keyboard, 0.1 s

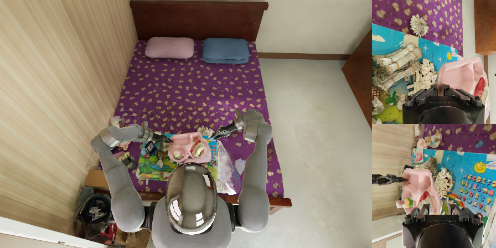R 159 1242 723, -74 67 -10, 66 75 12, 37. L -123 1300 726, 72 68 13, 69 -72 -4, 11. Camera 1712, -2 83 56, 100 2 0

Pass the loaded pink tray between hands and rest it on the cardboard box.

R> a2 f1 s1 L> a11 r3 w9 q3 x11
